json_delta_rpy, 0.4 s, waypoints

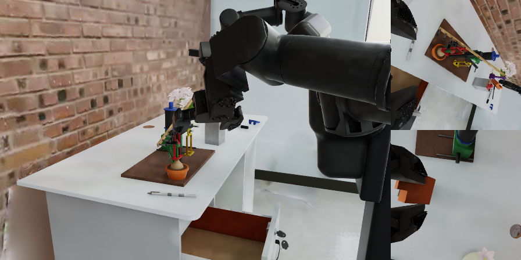R 479 -326 180, 24 2 -97, 10 -100 0, 39. L 305 238 210, 40 -68 -61, -86 -50 1, 82. Camera 55 958 423, 34 -90 -27, -94 -35 0

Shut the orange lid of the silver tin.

{"right": {"position": {"x": -24.1, "y": 4.0, "z": -8.7}, "rotation": {"roll": 0.1, "pitch": 0.1, "yaw": 0.1}, "grip": 0.49}, "left": {"position": {"x": 0.1, "y": 0.0, "z": 0.0}}}
